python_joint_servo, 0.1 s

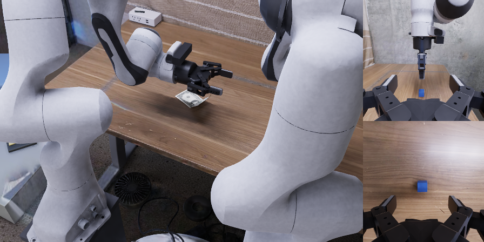R joints 20 5 -17 -145 3 150 135, 460 -229 112, 0 0 -100, 0 100 0, 85. L joints 31 27 -30 -135 -82 101 113, 452 10 192, 0 -100 0, -100 0 0, 85. Camera -392 -235 864, 66 30 -69, 42 -91 0
right.servo_j([0.349, 0.087, -0.301, -2.535, 0.052, 2.617, 2.359])
right.gripper.move(0.085)
left.servo_j([0.539, 0.477, -0.521, -2.357, -1.422, 1.757, 1.970])
left.gripper.move(0.085)

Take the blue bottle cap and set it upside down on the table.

right.servo_j([0.349, 0.089, -0.301, -2.535, 0.053, 2.619, 2.358])
